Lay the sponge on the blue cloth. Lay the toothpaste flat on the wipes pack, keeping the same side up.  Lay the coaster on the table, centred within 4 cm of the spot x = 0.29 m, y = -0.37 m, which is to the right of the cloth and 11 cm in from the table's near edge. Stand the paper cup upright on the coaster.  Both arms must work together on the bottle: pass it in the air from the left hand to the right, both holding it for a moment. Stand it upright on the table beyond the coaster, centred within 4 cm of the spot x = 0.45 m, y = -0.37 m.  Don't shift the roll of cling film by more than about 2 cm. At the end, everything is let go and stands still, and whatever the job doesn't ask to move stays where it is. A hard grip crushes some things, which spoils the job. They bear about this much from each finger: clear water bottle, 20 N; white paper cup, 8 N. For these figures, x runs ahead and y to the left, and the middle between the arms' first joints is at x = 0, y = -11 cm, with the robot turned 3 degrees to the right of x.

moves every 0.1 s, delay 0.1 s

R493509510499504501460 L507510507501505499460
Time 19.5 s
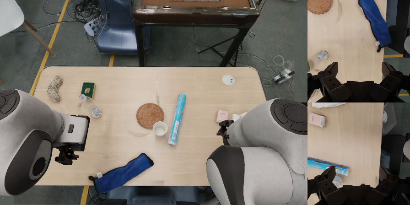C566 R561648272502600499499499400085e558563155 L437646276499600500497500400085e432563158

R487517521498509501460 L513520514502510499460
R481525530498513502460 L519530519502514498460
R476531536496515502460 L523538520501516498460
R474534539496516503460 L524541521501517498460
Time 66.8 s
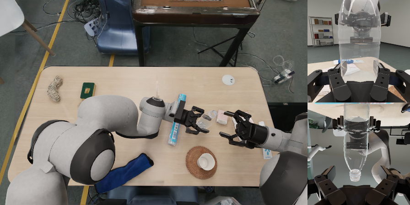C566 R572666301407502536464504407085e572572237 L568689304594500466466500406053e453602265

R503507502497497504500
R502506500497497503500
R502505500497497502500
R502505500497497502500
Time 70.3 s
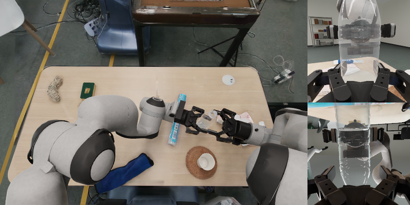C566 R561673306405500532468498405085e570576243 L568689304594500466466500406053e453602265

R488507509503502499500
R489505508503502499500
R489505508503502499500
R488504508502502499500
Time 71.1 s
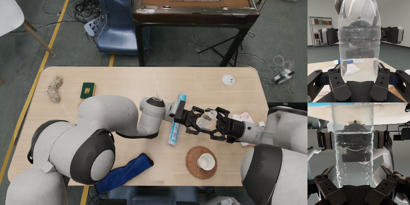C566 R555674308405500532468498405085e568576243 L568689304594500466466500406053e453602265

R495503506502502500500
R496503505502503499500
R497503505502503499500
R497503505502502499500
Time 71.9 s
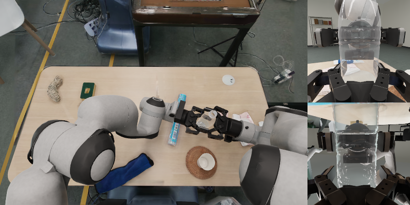C566 R554675309406500534466500406085e567576243 L568689304594500466466500406053e453602265

hold
hold
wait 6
R501501500500500500468
R501501500500500500468
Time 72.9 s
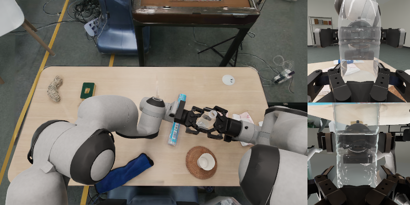C566 R554675309406500534466500406081e567576243 L568689304594500466466500406053e453602265

R501501500500500500472
R501501500500500500482
R501501500500500500491
R501501499
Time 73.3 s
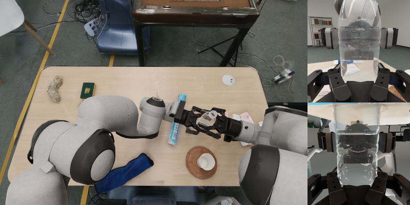C566 R554675309406500534466500406053e567576243 L568689304594500466466500406053e453602265

hold
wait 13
L500499501499500500531
L500499501499500500531
L500500501499500500529
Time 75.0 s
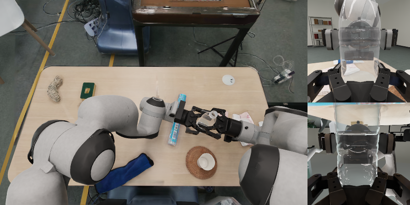C566 R554676309406500534466501406053e567576243 L568689304594500466466501406060e453602265

R498496500 L499502499499500501521
R497494501 L499503498499500501512
R497493502 L499503497
R497493502 L500502497
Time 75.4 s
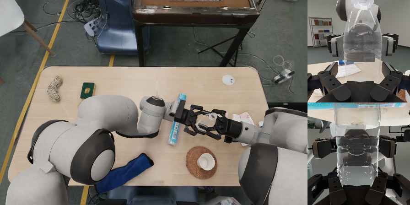C566 R555677309406501535465500406053e567577244 L568688305594500466466501406085e453602265

R497493501 L500502497
R497494501 L500502497
R498495500 L500501498
R499497500
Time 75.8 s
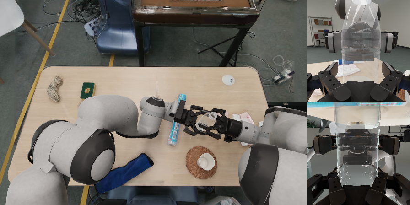C566 R554676309406501534466501406053e567577244 L568689304594500466466500406085e453602265

hold
hold
L486500505
L472500510
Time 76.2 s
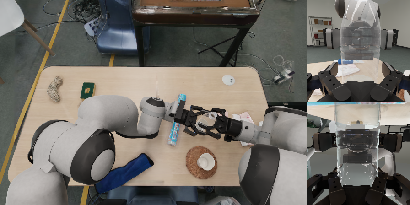C566 R554675309406500534466501406053e567576243 L568689304594500466466500406085e453602265

L471499510
L461498511
L456496510
L465495506
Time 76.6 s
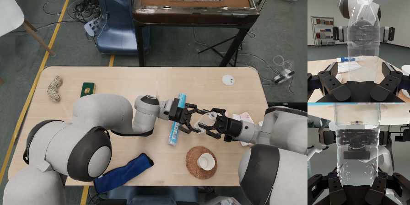C566 R554675309406500534466500406053e567576243 L559690309595500468468500405085e449602266

R500508500 L463494506
R500514499 L465494505
R500518500 L467494504
R501525500 L476495501
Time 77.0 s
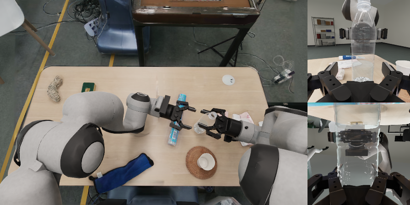C566 R554676309406500534466500406053e567577244 L551690312595499468468500405085e445601267

R502528501 L485495498
R502528502 L493495495
R503526503 L497495494
R502522505 L497495494
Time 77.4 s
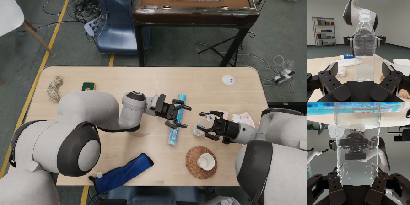C566 R553681308406501533467498406053e567580247 L546690313595499468468500405085e443601267

R502519506503501501500 L497496496
R502517506503502501500 L498497498
R503516506503502501500 L498498499
R503516506503502501500
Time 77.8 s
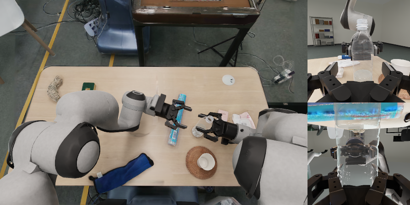C566 R553685307405501532468497405053e568582249 L546689312594500466466500406085e443599266

R503515507503502500500
R502513507503502500500
R502513507503503500500
R502513506503503500500
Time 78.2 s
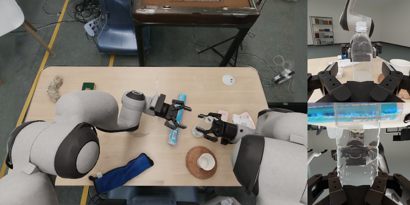C566 R553686307405500532468497405053e568584250 L546689312594500466466500406085e443599266

R503513506503503499500
R503513506503503499500
R503513506503503499500
R502513505502502499500
R502512503
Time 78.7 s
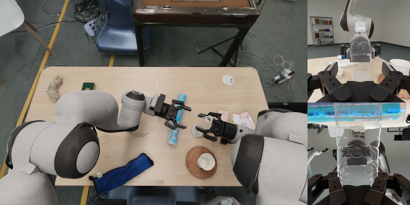C566 R554686309406499533467499406053e568585251 L546689312594500466466500406085e443599266

R502511502
R502508501
R502505501
R501502501
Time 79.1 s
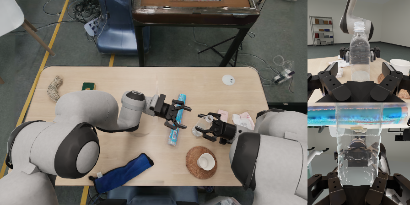C566 R554689309406499534466500406053e569587253 L546689312594500466466500406085e443599266

hold
hold
hold
hold
R500499500500500499531 L487502506497496504500
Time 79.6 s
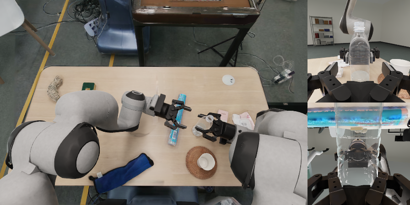C566 R554689309406499534466500406053e569587253 L546689312594500466466500406085e443599266

R500499500500500499531 L473503512494492508500
R499498500500500500528 L467503513493490510500
R498495499500500501519 L459502515492487513500
R498494499500500501510 L457501515491485515500
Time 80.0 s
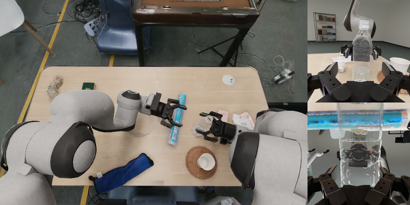C566 R555691309406501534466500406084e569587253 L538690316596504471472493404085e440597265

R498494499 L463499512492486514500
R507493496496503498500 L462499511491485515500
R516492494491507494500 L461499511491484515500
R520492492489508493500 L465500510491486514500
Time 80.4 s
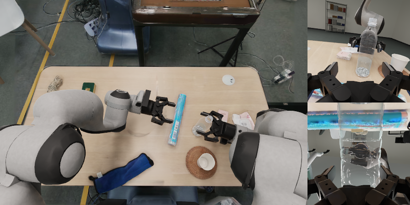C566 R556691309407503535465499407084e569585252 L526691321597515482485482403085e437590261

R524490488486510491500 L462500511491485514500
R524489485484510490500 L459500512491484515500
R519490484485509491500 L463500511492485514500
R519489483484509491500 L461499512491485514500
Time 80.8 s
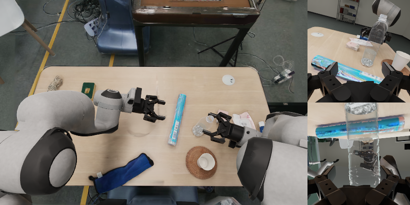C566 R565690308412518544454492411084e568579245 L514692325596526492499473404085e435584256

R521490483484509491500 L459499512491484515500
R519492484485508492500 L463500511492485513500
R522492484485509492500 L460500511491485514500
R525494484484510492500 L458500511491485514500
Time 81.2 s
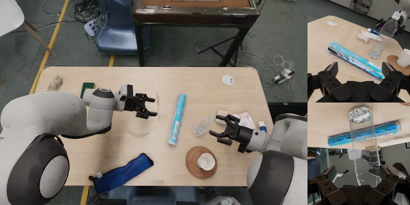C566 R573689306419532549445485418084e567571237 L503693330593537501515466407085e434579252

R522495485485509493500 L462500510491486513500
R525496487485509492500 L459500509491487514500
R528498488484509492500 L457501509491487515500
R525498489485508493500 L461501508492488514500
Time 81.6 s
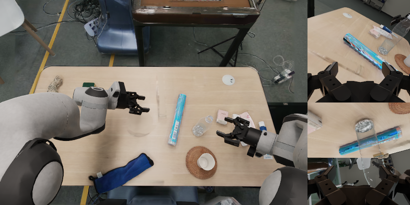C566 R583690304428547551435480426084e567566230 L491694335587548509531461413085e434576249

R527499490485509492500 L460501509491487515500
R530501490484510491500 L458502509490487515500
R527502491486508492500 L463501508491488514500
R529502492485509492500 L461501509491487515500
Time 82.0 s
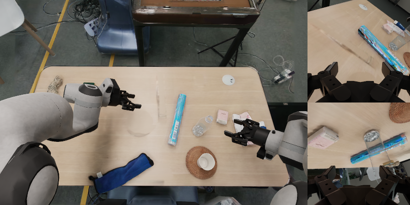C566 R592690303437559551427478435084e568564225 L481695339580558514544458420085e433574246

R532503492484509492500 L459501511491486516500
R530503494485509492500 L464500510492488514500
R532502496485509492500 L462499512492487514500
R534503496484510491500 L460500515492487515500
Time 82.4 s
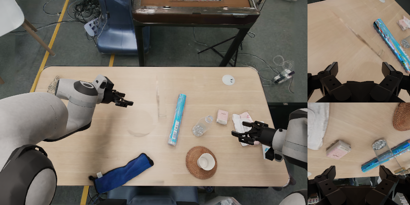C566 R603692302449572547419476447084e568563223 L467696342569570517560458431085e433573245

R531503496486509492500 L463500515493488514500
R533504496485509491500 L462499517493487514500
R536506495484509490500 L460500518492486514500
R533507495485509491500 L464500517493487513500
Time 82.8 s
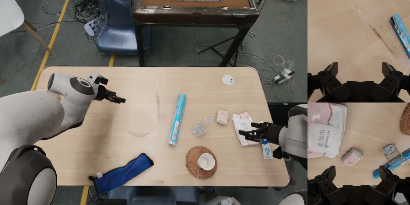C566 R613692301460582541412478458084e567563223 L455697345557580518572461443085e434572244

R536509495484509490500 L462500519493487514500
R539510495482510489500 L460501521492486515500
R536511495483509490500 L464503520493487513500
R538511496482510489500 L463504523493487514500
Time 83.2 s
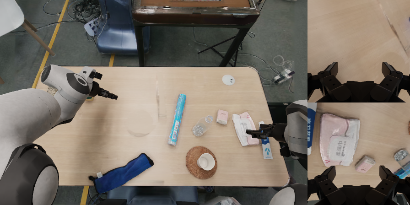C566 R622693301469589535407481468084e566564225 L445696348546587516582466453085e434573245

R541511496482510488500 L460506524493486514500
R538511495483509489500 L464506523494487513500
R541511495483510489500 L462505524494487514500
R543511495482510488500 L460505525493487515500
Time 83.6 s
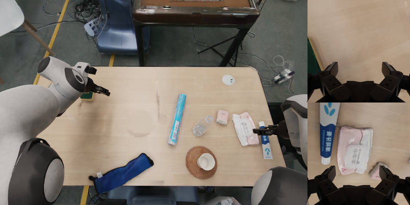C566 R632695300480595525403485479084e564567232 L433697352533593514590473467085e435575247

R540509494483509489500 L465504523493488513500
R542509495482510488500 L464503524493488513500
R541509494482510488500 L465503523492488512500
R539508494483510489500 L466503522493489512500
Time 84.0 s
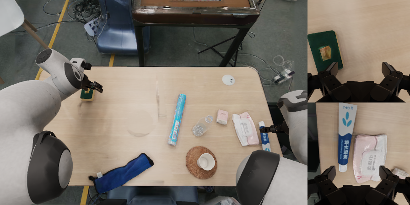C566 R644697300493599512401494491084e561573240 L420698357518598509597484481085e436579252

R529507494486507492500 L477502519495492509500
R519505494490504495500 L482502518496493508500
R511503494492503498500 L485502516496494507500
R506501493494502500500 L486501515496494507500
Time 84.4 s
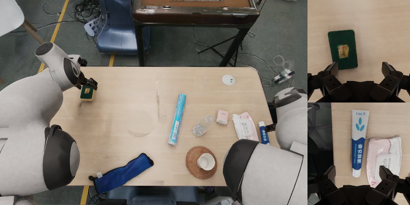C566 R650699300501600504400501496084e560578246 L412699360510599505599491489085e437583255

R504499493495502501500 L487500515497495507500
R503499493495501501500 L489500514498496506500
R503499494496501500500 L491499513498496505500
R502500497 L492499512498496505500
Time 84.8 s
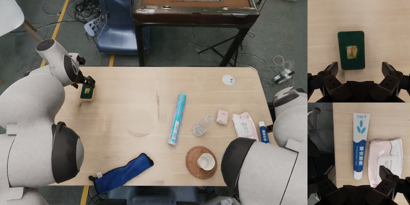C566 R651698298500600501400500497084e559579247 L408700362505600502600495494085e437586258

L492499511498497505500
L492499511498497505500
L495499510499498504500
L498499510500499503500
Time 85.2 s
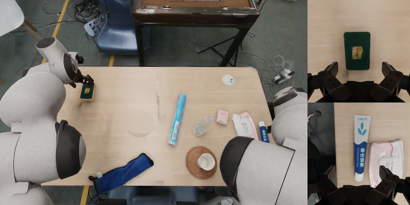C566 R651699298500600499400500497084e559580248 L405700362503600500600497497085e437588259

L501498509
L502498508
L502497507
L502497507
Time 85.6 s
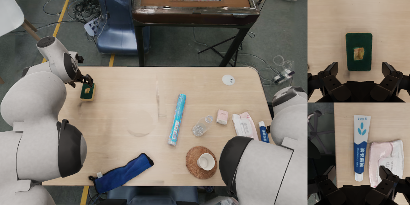C566 R651699298500600499400500497084e559580248 L405700363502600500600498497085e438589260

L502498506
L502499504
hold
hold
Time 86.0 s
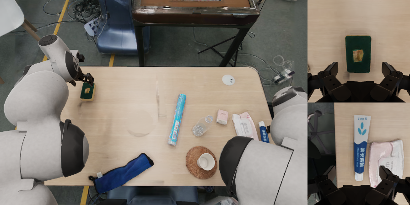C566 R651699298501600499400501497084e559580248 L405699365500600500600500497085e438589260

hold
hold
hold
hold
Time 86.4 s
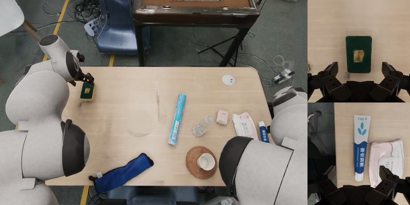C566 R651699298501600499400501497084e559580248 L405700365500600500600500498085e439589260

hold
hold
R497510497501503501460 L499510500
R495519494501506501460 L498520500500499500500
R496531495501506500464 L498532501
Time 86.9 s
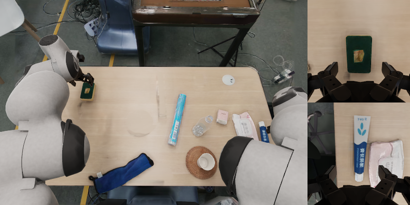C566 R650700297500600499400500499071e559581248 L405701364500600499600500498085e439590261

R498538499501504500473 L499538502
R503540502502503499483 L499538505
R506530503502502498493 L501527507
R508526503 L501522508503499498500
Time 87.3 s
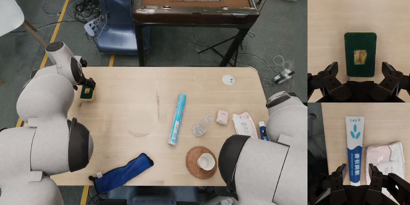C566 R648708296498600498400498502044e560583250 L404710363498600497600502497085e439594263

R508522505 L502517509504499498500
R508521506502499498500 L502515510504499497500
R508518506502499498500 L503512509504499497500
R509516506502498498500 L503512509504499497500
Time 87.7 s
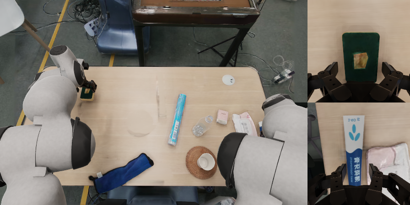C566 R648713295499600498400499504045e561585252 L404714363497600496600503497085e439596265

R509515507503498499500 L502512509504499497500
R509515508503498499500 L502512509504499497500
R509516508503498499500 L502513508504499497500
R510516508503498498500 L502513508504499497500
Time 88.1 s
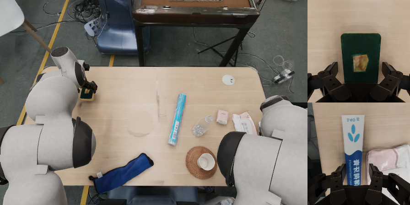C566 R648716295498600497400498504045e561587253 L404717363497600496600503497085e439598266

R509515508503498498500 L503511508504499497500
R509512508503498498500 L503508509504499497500
R509509508503498498500 L503506509504499497500
R508508508503499499500 L503504509504499497500
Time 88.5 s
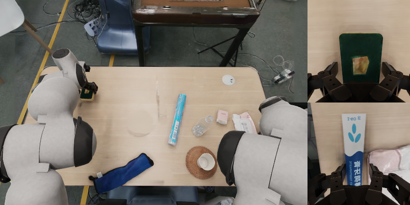C566 R648718295499600498400499504045e562588254 L404719363497600496600503497085e439599266

R508507508503499499500 L503503508504499497500
R508507508503499499500 L503503508504499497500
R508506506 L502503506503499497500
R506504504 L500503504
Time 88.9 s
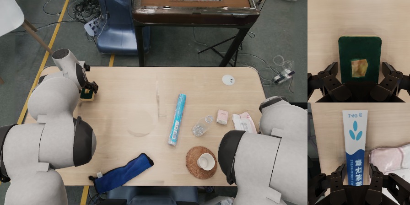C566 R649719296499600500400499503045e563588255 L405720364499600499600501499085e438600266

R503502503 L500501502
R501500502
hold
hold
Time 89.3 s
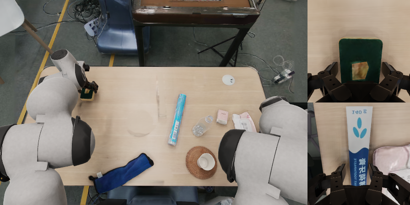C566 R650720297500600500400500503045e563590256 L404720365500600500600500499085e437600267

hold
hold
hold
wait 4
R499499499500500500465 L500500499500500501463
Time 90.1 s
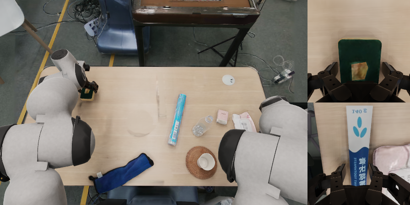C566 R650720297500600500400500503045e563590256 L405720365500600500600500498085e437600267

R499499499500500500465 L500500499500500501463
R499499499500500500468 L500500499500500501466
R499499499500500500477 L500500499500500501475
R498500499500500500481 L500500499500500501484
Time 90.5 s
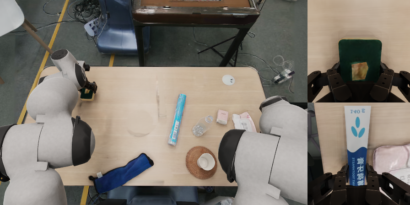C566 R650720297500600500400500503029e563590256 L405720365500600500600500498060e437600267

R498500499500500500481 L500500499500500501493
R498500499500500500481 L499500498500500501493
R498500499 L499500498500500501493
R498500499 L499500498
R498500499 L499500498
R498500499 L499500498
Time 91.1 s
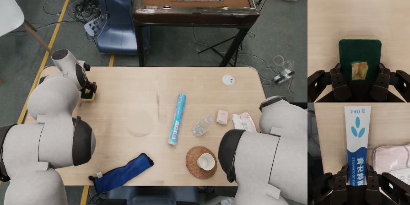C566 R650720297500600500400500503029e563590255 L405720365500600500600500498056e438600267

R498500499 L499500498
L499500498
hold
L500485498500504500490
L501469497500509500490
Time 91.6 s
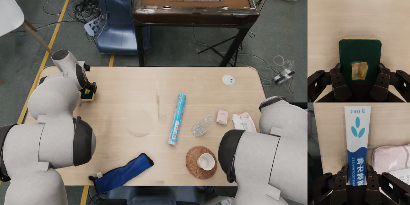C566 R650720297500600500400500503029e563589255 L405720365499600500600501498056e438599266

L502465496500510500490
R500489500500499500490 L511465483499512499490
R500478500 L520471470498513499490
R499469501500498500490 L526477460497513499490
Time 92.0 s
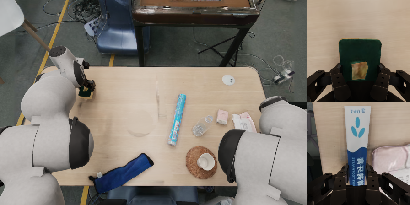C566 R650719297500600500400500503029e563589255 L405713365499600502599501490056e439595264

R491465506499497500490 L531483454498513499490
R482466511499497501490 L531487453499514499490
R474470514499498502490 L531489452500514500490
R477478511 L523491462500511500490
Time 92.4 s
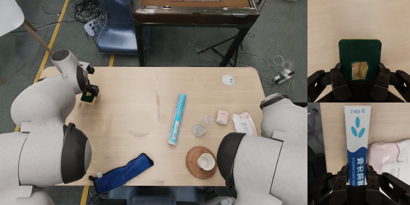C566 R648712299502600501400502499029e560585252 L413710354499600500598500478056e441586257

R474483512 L523490462500511500490
R472486513498499502490 L524490462500511499490
R469486515497499502490 L527489459500513499490
R475487512 L523490468501510499490
